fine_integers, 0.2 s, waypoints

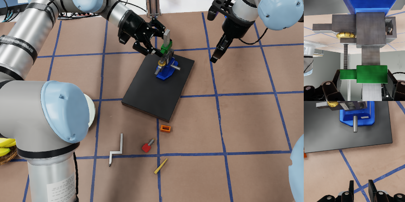R 616 -216 182, -14 28 -95, 84 -47 -26, 26. L 660 -43 188, -47 -80 -39, 86 -51 0, 66. Camera 171 -20 808, 41 4 -91, -2 -100 -5
61623,-21608,18177,-24560,-13991,-175,2561,65975,-4303,18847,19428,11139,-12895,6646

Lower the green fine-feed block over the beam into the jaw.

61615,-21591,18179,-24610,-13971,-183,2535,65975,-4303,17995,19413,11010,-13052,2610
